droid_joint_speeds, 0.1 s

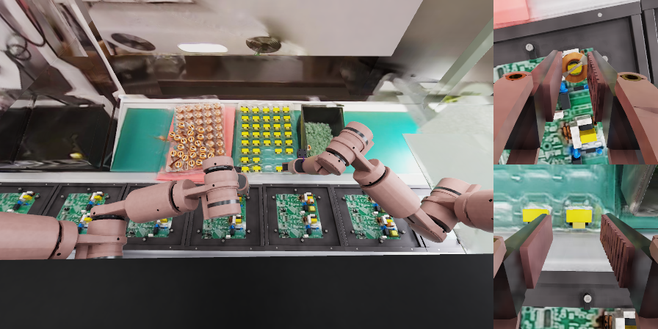R joints -65 89 59 -104 -3 96 47, 482 -171 79, 53 1 -85, 0 -100 -1, 36. L joints -113 -120 155 -83 9 104 -70, 392 26 83, 33 -7 -94, -21 -98 0, 18. Torso joints 143. Base. Head 0 56. Camera 63 -1 711, 57 0 -82, -1 -100 0

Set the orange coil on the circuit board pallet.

[0.00, 0.00, 0.00, 0.00, 0.00, 0.00, 0.00, 0.54, 0.15, 0.03, 0.13, 0.00, 0.07, -0.06, -0.07, 0.93, 0.000, 0.000, 0.000, 0.00, 0.00, 0.00]
